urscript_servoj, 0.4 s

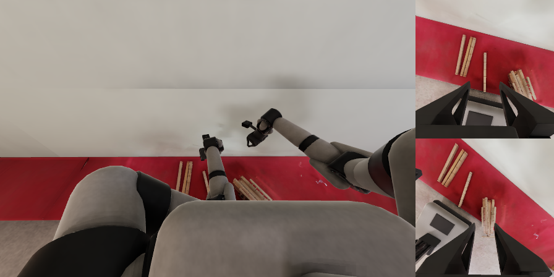R joints -29 33 -31 -93 10 73 -34, 557 -198 596, 20 15 -97, 61 -80 0, 37. L joints 19 -37 -4 -96 -27 64 14, 532 57 509, 40 10 -91, 23 -97 0, 58. Torso joints 442. Base. Camera 65 60 1144, 70 0 -72, 0 -100 0
servoj([-0.5009, 0.5686, -0.5431, -1.6273, 0.1802, 1.2704, -0.5875]) # right
rq_move(150) # right
servoj([0.3296, -0.6399, -0.0616, -1.6814, -0.4644, 1.1178, 0.2478]) # left
rq_move(91) # left
set_torso([0.442])
set_base([0.000, 0.000, 0.0000])

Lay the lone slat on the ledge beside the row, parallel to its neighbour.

rq_move(148) # right
servoj([0.3296, -0.6399, -0.0616, -1.6814, -0.4644, 1.1194, 0.2478]) # left
set_torso([0.414])
set_base([0.000, 0.000, -0.0005])
